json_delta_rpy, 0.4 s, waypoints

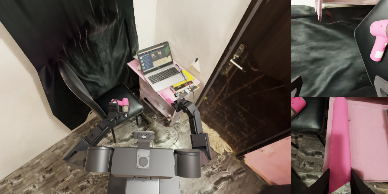R 487 -212 14, 54 48 -69, 65 -76 -1, 27. L 447 227 32, 94 -2 -34, -34 1 -94, 99. Camera -129 -14 1110, 52 2 -85, 3 -100 0

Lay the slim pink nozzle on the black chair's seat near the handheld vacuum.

{"right": {"position": {"x": -55.9, "y": 75.2, "z": 21.5}, "rotation": {"roll": 1.6, "pitch": 2.3, "yaw": -0.3}, "grip": 0.00}}
